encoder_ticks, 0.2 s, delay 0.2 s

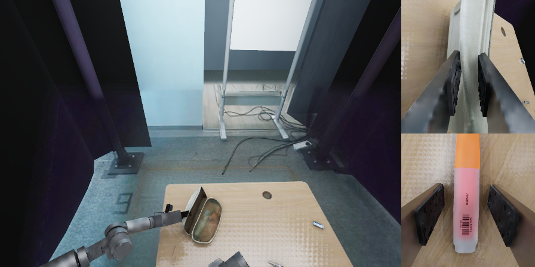R joints 96 -107 -121 -83 -29 99 93, 225 -129 23, 14 -28 -95, -90 -44 0, 42. L joints -93 -78 144 -88 -24 21 -40, 492 56 83, 46 -75 -49, -26 -63 73, 13. Torso joints 215. Base. Camera 58 1 906, 77 -1 -63, -1 -100 0
3144,831,671,1100,1715,3172,3109,42,985,1155,3688,1043,1779,2285,1587,13,215,0,0,2048

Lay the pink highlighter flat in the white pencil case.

3154,840,656,1103,1732,3177,3124,20,985,1155,3688,1043,1778,2285,1587,9,215,0,0,2048
